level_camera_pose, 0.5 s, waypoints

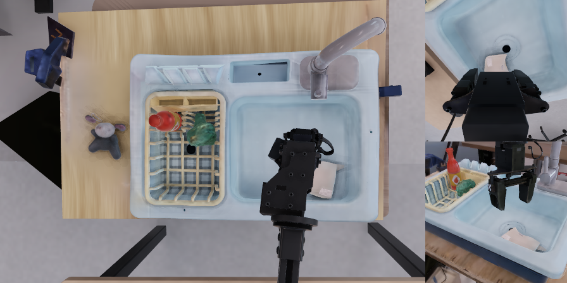R 53 644 -56, 10 98 -18, 43 12 90, 55. Camera 739, -12 99 -3, 99 12 0
R513661236510598482543512590055

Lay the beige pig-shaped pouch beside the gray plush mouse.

R516680232511598481540513591056
